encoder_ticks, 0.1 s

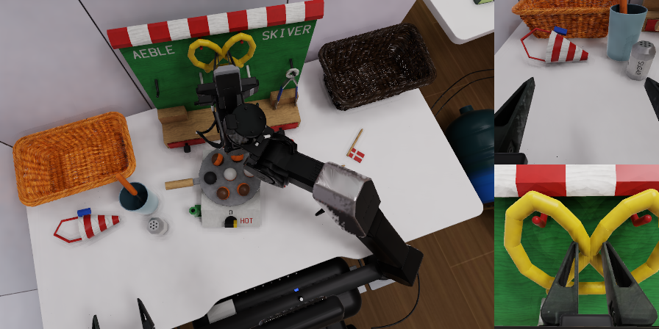R joints 41 135 -124 -24 -49 -12, 525 -48 320, 97 -18 16, -18 -98 0, 17. L joints 2 3 -1 -3 1 1, 128 336 111, 100 3 -3, 2 -100 -4, 92. Camera 158 28 845, 26 -9 -96, -33 -95 0
2516,3582,637,1779,1495,1909,17,2066,2080,2039,2013,2061,2058,92

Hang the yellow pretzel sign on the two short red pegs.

2511,3588,647,1761,1506,1912,0,2066,2080,2039,2013,2061,2058,92
